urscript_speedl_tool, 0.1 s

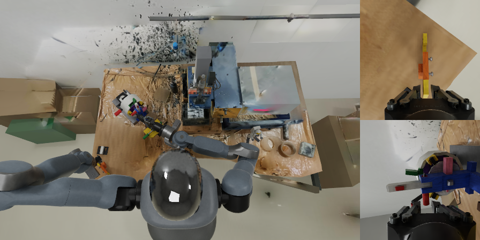R -256 1075 437, -85 12 51, 5 99 -15, 22. L -494 1199 191, -13 98 15, -79 -1 -61, 21. Camera 1283, -1 93 36, 100 1 0

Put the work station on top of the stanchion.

speedl(in_tool([0.000, 0.000, 0.000, 0.00, 0.00, 0.00]), a=5) # right
rq_move(203) # right
speedl(in_tool([-0.001, -0.001, 0.018, 0.00, 0.00, 0.00]), a=5) # left
rq_move(202) # left
